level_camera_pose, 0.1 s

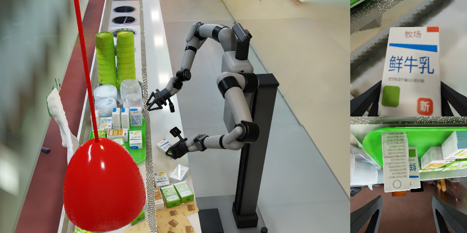R -139 1081 1676, -80 56 -20, 18 -8 -98, 59. L -19 1223 1479, -65 60 47, 62 6 78, 63. Camera 1324, 0 56 83, 100 0 0
R465770669420556480518492402059 L495806620435560547562506578063

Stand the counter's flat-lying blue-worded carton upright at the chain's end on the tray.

R468767668427563474522486404060 L495800622433549556566503575022
